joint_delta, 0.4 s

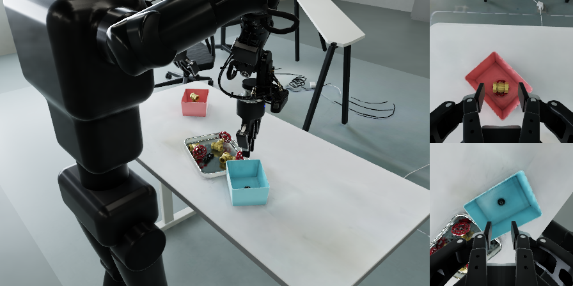R joints 107 -15 -52 88 57 -14 -32, 333 -192 142, 0 0 -100, -92 -40 0, 32. L joints -91 25 50 -57 32 -13 4, 544 320 161, 55 0 -84, 1 -100 0, 52. Camera -324 -784 705, 57 63 -52, 75 -67 0

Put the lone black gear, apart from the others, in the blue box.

done
